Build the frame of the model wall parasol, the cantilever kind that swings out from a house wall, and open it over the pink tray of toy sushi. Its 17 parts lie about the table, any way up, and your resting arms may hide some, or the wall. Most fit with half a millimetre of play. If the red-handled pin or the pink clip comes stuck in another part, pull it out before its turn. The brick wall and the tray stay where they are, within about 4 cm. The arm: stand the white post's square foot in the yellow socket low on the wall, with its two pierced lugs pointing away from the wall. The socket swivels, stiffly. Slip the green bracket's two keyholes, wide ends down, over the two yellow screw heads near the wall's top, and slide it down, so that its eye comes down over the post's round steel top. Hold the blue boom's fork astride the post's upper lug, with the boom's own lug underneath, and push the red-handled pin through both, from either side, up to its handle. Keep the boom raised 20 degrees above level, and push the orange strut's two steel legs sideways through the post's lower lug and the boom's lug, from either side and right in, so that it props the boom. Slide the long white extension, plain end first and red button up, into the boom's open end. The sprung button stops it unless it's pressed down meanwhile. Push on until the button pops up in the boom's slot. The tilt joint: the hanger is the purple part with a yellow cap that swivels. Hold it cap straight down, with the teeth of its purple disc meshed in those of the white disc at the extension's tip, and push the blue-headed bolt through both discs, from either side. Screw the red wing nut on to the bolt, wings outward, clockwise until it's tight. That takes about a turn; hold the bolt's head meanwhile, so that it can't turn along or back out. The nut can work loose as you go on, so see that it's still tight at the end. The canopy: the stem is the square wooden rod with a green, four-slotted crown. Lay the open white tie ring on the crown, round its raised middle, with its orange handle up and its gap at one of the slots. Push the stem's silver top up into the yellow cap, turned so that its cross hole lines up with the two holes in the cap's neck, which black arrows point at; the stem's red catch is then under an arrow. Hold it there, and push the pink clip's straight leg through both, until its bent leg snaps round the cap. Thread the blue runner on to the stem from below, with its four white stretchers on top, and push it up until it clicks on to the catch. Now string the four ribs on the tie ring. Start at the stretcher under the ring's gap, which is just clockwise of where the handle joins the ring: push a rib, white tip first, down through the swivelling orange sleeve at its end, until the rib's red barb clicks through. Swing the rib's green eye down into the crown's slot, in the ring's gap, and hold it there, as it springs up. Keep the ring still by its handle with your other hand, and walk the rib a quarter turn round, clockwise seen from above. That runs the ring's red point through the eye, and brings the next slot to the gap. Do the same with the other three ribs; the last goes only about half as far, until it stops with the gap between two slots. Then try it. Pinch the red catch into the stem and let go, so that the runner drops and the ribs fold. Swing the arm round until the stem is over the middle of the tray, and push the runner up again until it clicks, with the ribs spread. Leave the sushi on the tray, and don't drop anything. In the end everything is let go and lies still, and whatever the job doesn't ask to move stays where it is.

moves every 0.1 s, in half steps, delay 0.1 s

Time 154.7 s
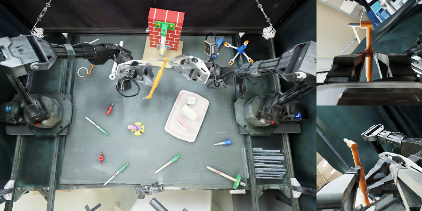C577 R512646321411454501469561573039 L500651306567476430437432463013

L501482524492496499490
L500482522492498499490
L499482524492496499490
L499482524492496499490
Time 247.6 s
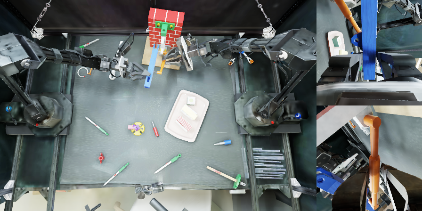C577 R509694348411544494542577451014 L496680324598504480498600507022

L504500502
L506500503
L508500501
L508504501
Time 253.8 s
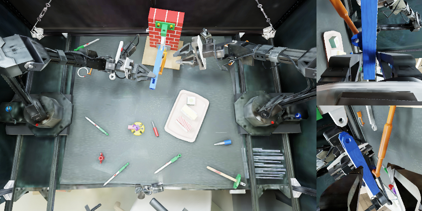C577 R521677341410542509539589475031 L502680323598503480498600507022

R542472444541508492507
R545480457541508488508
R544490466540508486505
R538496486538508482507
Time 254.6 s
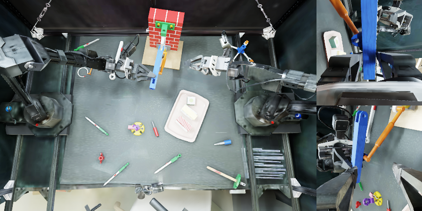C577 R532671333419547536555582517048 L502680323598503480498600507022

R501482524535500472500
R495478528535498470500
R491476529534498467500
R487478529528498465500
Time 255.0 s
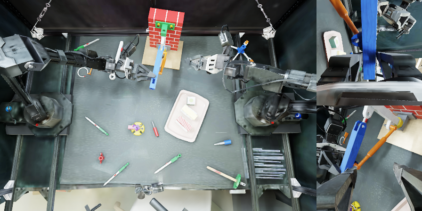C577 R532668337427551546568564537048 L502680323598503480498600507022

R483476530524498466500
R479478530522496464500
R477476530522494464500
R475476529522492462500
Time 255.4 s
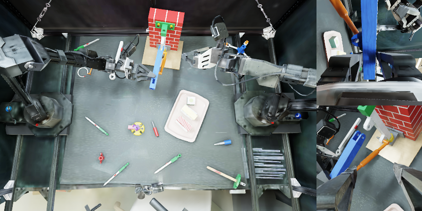C577 R530664342437558552578541548048 L502680323598503480498600507022

R473472529522492464500
R471474527520492462500
R469474525518490462500
R470476519516488461500
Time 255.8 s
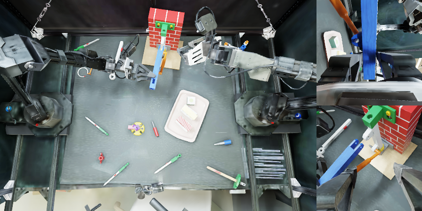C577 R525660346448565556580515557048 L502680323598503480498600507022

R472478517514488461500
R473476511512486461500
R475480509512486461500
R475478505510484463500
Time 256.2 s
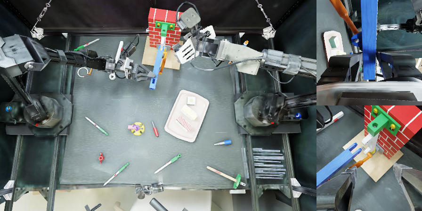C577 R521656348460572557575490566048 L502680323598503480498600507022

R476478501508482463500
R478482500506484466500
R480484498503484470500
R484486498503488476500
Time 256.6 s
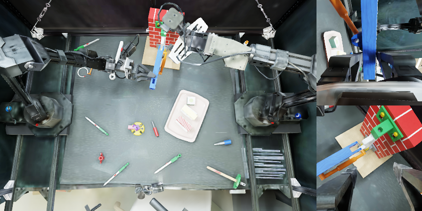C577 R518654348469578555561472574048 L502680323598503480498600507022

R486486497502488478500
R490488497501494488500
R496492502
R498494502
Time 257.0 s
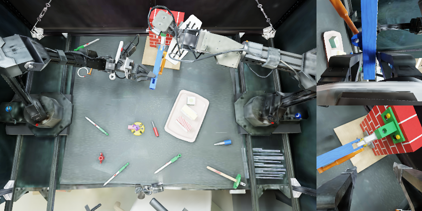C577 R516653347474580553554466577048 L502680323598503480498600507022

R498494504
R498494504
R498494504
R498492504
R498492504
R498494504
R499494506
R499494506
R500496504
R500494504
R500496504
R500496502
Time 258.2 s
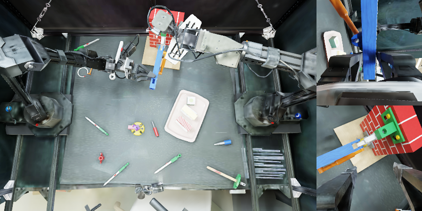C577 R516652347474580554554466577048 L502680323598503480498600507022

hold
hold
hold
hold
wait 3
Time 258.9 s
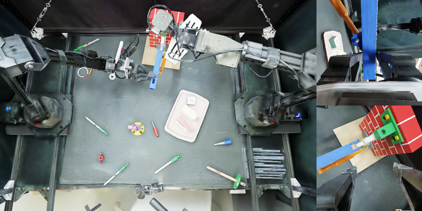C577 R516652347474580554555466577048 L502680323598503480498600507022

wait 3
L500494504
L499490506
L499486510498498498490
L499482512
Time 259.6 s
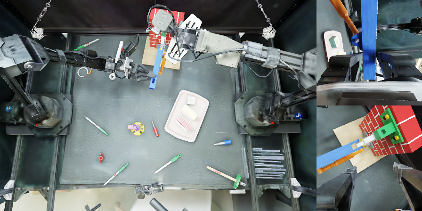C577 R516652347474580554555466577048 L501679323598504480498600506022

L499482512
L499478514498498496490
L499484508
L503482508
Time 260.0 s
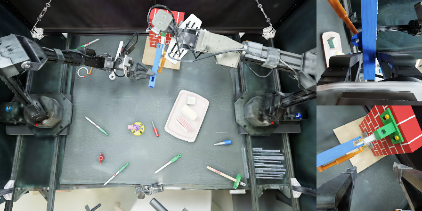C577 R516652347474580554555466577048 L501678324598503480498600505022

L503480510
L505478513498500500490
L506476515
L505480511
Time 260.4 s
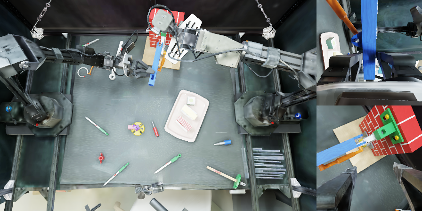C577 R516652347474580554555466577048 L501676326598503480497600503022

L505480511
L505478513498498498490
L507478513
L506476515
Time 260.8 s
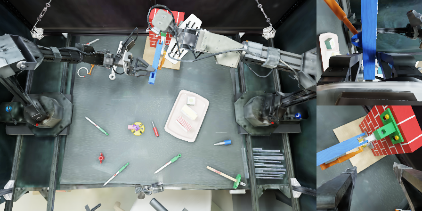C577 R516652347474580554555466577048 L501674327598503481497600502022

L506476515500500498490
L504476517
L505480513
L505484507
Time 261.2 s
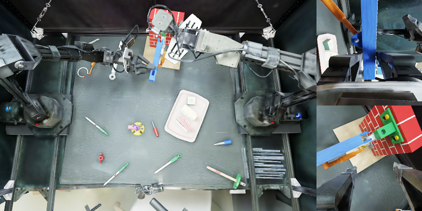C577 R516652347474580554555466577049 L501672328598504481496600501022

L506490503500500496490
L508496499
L508502497498500498490
L508502497
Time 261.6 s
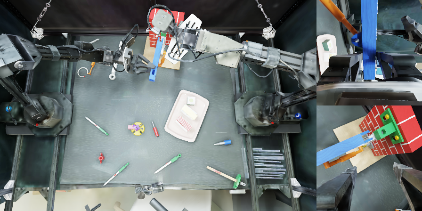C577 R516652347474580554555466577049 L501672329598503481497600500022

L507504495
L507504495
L507504495
L507504495
L507504495
L507502495
L507504493
L507502495
L507504495
L507502495
L506502497
L506502497
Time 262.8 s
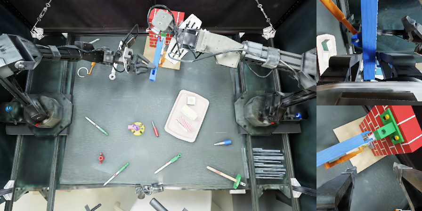C577 R516652347474580554555466577049 L502672328598503481497600500022

L506502497
L504500498
L506500497
L506500497
L506500497
L504500498
L506500497
L504500498
L504502496
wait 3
L508498501498500500490
L512494505492498501490
L512492503490498501490
L508496503494498501490
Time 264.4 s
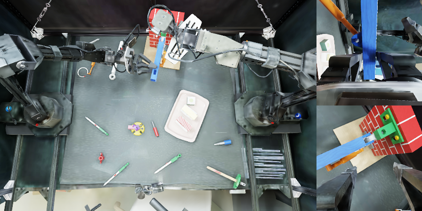C577 R516652347474580554555466577049 L503672328598502481497600498022

L504498500
L500498500
L496498500
L496498500
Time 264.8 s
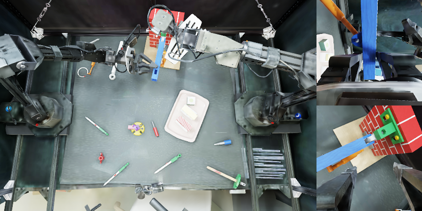C577 R516652347474580554555466577049 L504671328598502481497600496022

L498500500
hold
hold
hold
L498496502
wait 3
L496496504496498502490
L493494509492498501490
L493494509494498501490
L493492507
L493494507
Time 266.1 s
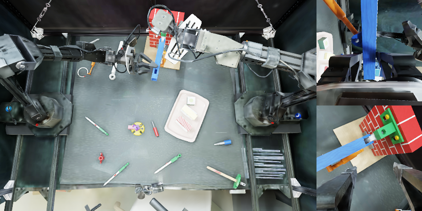C577 R516652347474580554555466577049 L504671329598502482496600492022

L497488508498498500490
L499484510496498500490
L501484510
L501484512494498497490
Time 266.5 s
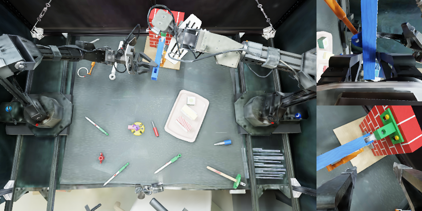C577 R516652347474580554555466577049 L503671329598503482495599489022

L501482512492500497490
L501482514490498499490
L501484510490500499490
L501486512488498501490
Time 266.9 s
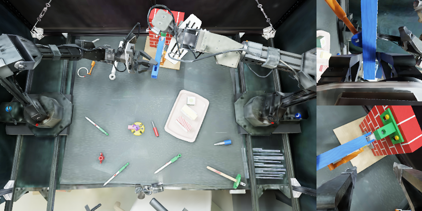C577 R516652347474580554555466577049 L504669330598502482495599485022

L501486510486500502490
L501488510482500502490
L501488508482500502490
L501490506479500504490
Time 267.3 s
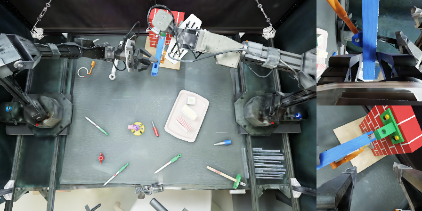C577 R516652347474580554555466577049 L504668332598502483494597477022

L503486512479500504490
L501486512486498501490
L501488510490498499490
L501486510492498497490
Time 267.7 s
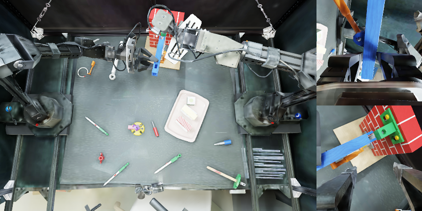C577 R516652347474580554555466577049 L504668332598503482492595471023

L501488510494498497490
L500500500500500500490
L500500500
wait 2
L498504498504500498490
L498508496508500499490
L499512490510500499490
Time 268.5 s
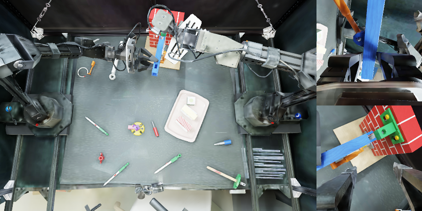C577 R516652347474580554555466577049 L504668331598503482492596473023

L499516488516500498490
L499516486523500496490
L499520488518502498490
L499524488514504499490
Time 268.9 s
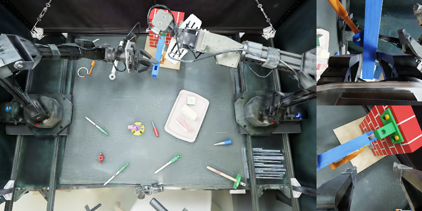C577 R516652347474580554555466577049 L504669330598502482495599484022

L501528488512504499490
L501524492508502499490
L499518494
L498514498
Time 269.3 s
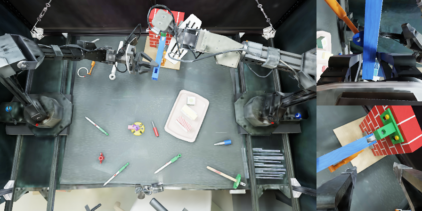C577 R516652347474580554555466577049 L504671329598501481497599489022

L498510500502500502490
L498508500506500503490
L498506502
L498506502
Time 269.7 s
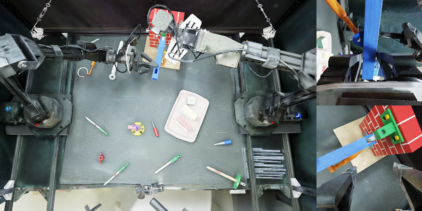C577 R516652347474580554555466577049 L504671329598502481496599491022

L498502502
L498504502
L498506502
L498506502
L498506502
hold
L498502504
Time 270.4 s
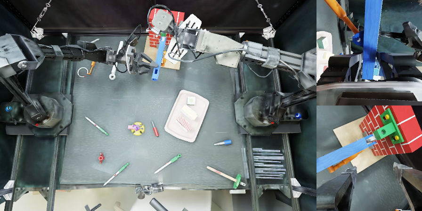C577 R516652347474580554555466577049 L504671328598502480496600491022

L498504502
L498504502
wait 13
L498504496502502498490
L499508494508502499490
L499506494506500499490
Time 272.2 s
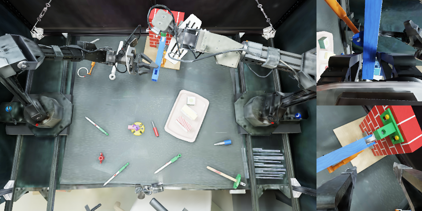C577 R516652347474580554555466577049 L504672328598502480496600494022

L499500494
L499492494496500500490
L499486494
L497482494494500497490
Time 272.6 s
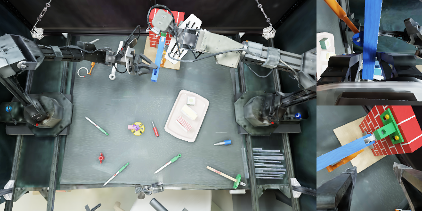C577 R516652347474580554555466577049 L503672328598503481496600495022

L499484494
L501488492
L501494494
L502500498498500500490
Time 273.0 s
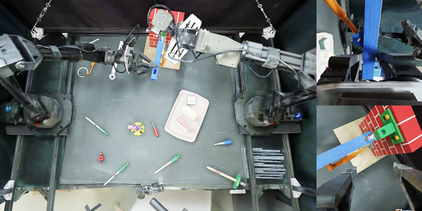C577 R516652347474580554555466577049 L503671329598502482497600493022

L502500496
L503500494
L503500492
L503500492
L503500492
L503500492
L503500492
L503498492
L503498492
L503498492
L503500492
L503502494
L503500494
L502500496
L503500494
L503500494
L503500494
L503500494
L502498496
L503500494
L502500496
L503500494
L503498494
L503500494
hold
L505502490500504498490
L506502483
L506502485
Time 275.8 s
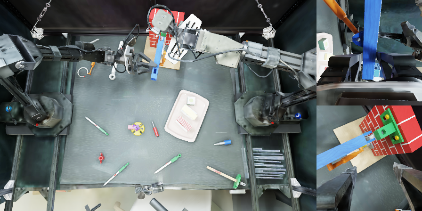C577 R516652347474580554555466577049 L503671329598502483497600493022

L505502488
L503504490
L503504492500502500490
L503504492
L503504492
L503504494
L503504492
L503504492
L501504492
L503504492
L503504490
L503502490
L503504492
L503504492
L503504492
L503504492
L503504492
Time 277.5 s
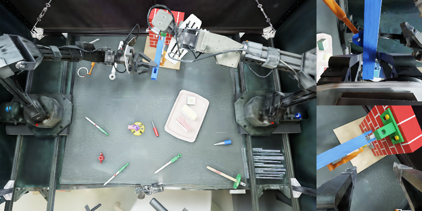C577 R516652347474580554555466577049 L503671329599501483497600493022

L501504494
L501502494
hold
hold
hold
L500498496
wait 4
L500494500
L500488504
L497482506498500500490
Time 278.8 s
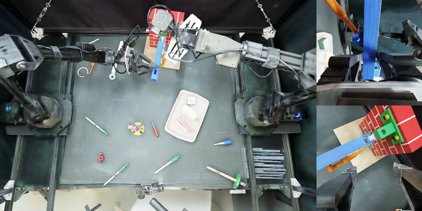C577 R516652347474580554555466577049 L503672328598502482497600493022

L499482510
L499482510
L499482510
L501478512496498498490
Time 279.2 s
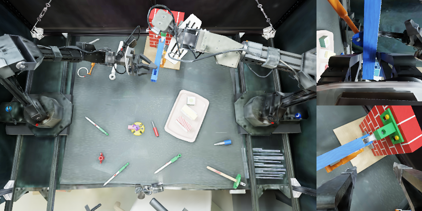C577 R516652347474580554555466577049 L503672328598503481495599491022

L501474514492498497490
L500472516492498497490
L500472516492498497490
L502470518492498497490
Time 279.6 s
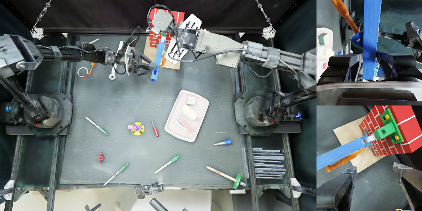C577 R516652347474580554555466577049 L503672328598503481494599485022

L502472516490498497490
L502470516488498499490
L502470518488498499490
L502468518488498499490
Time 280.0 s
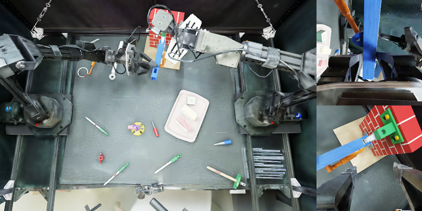C577 R516652347474580554555466577049 L503671329598503481492597476022

L502470518488498499490
L502470520486496499490
L502470520486496499490
L502470518492496497490
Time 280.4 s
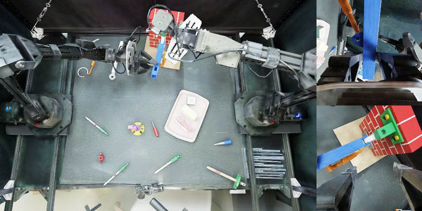C577 R516652347474580554555466577049 L504670330598503481490594466022

L501472514
L501474514
L501472514503498494490
L501474514503498494490
L501474514503498494490
L499474512503498494490
L501474512503498494490
L501474512503498494490
L501476514
L501474512503498494490
L501474512503498494490
L501474512
L501474514503498494490
L499476512
L501474512503498494490
L501476514
L501476512
L501476512
L501474512503498494490
L501474514503498494490
L501474512
L501474514503498494490
L501476512
L501474512503498494490
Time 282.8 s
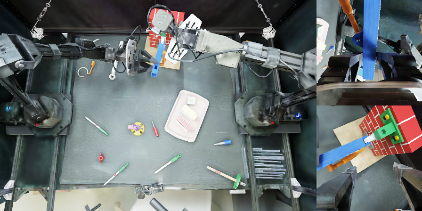C577 R516652347474580554555466577049 L504669331598503481491593465022

L499480508
L499480508
L499482508
L499482508
L499482508
R498504478498504500500 L499480508
R497510453498508500500 L499482506
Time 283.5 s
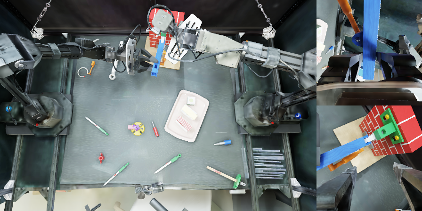C577 R516652347475580554556466576049 L504669331598503481491593465022

R495516429498510500493 L499482506
R499522417498510500493 L499482508
R502520428498508498495 L501482506
R507516430500510500495 L499484508
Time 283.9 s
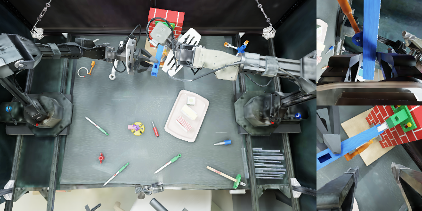C577 R515655334478581554560468573042 L504669331598503481491593465022

R512516429502514500495 L499484506
R512516425504512500500 L499482508
R508516420506512503495 L499482506
R508522422508514505500 L499484508
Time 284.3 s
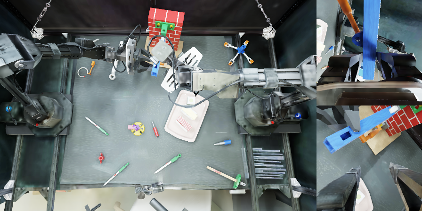C577 R517658321481580557567468567036 L504669331598503481491593465022

R508526424510514505500 L499480508
R502534428512512505500 L499484506
R497542429511512507500 L499484506
R493542433513512509500 L499484506
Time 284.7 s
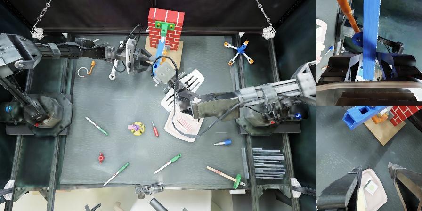C577 R517662308482575563575469559034 L504668331598502481491593465022

R491546435513508509500 L499484506
R489550436515508510500 L499486506
R488550440513506511500 L499484506
R486554442515504512500 L499484506
